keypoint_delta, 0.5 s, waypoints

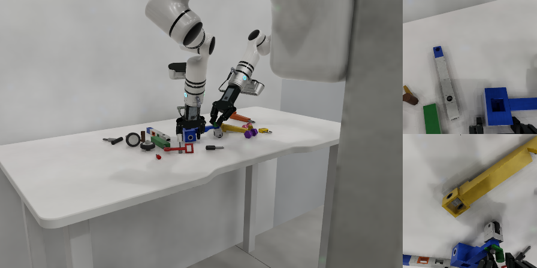R 50 258 1140, -47 76 -46, 69 -1 -72, 22. L -35 295 1101, -9 89 46, 97 -3 25, 49. Camera 318, 0 26 97, 100 0 0

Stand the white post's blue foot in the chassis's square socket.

R506487502496499501503499495 L500470490505498503496499501
